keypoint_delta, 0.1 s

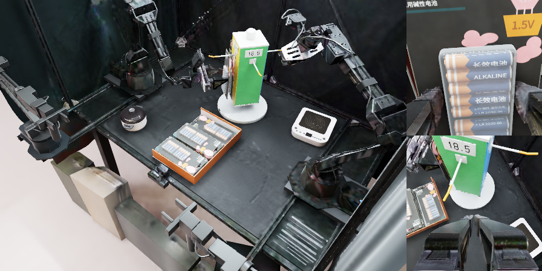R 287 607 918, -27 80 53, 89 1 45, 0. L 86 771 1073, 98 1 19, 19 3 -98, 50. Camera 963, 0 73 69, 100 0 0

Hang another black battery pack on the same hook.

R500500500 L500500500498500511502500489
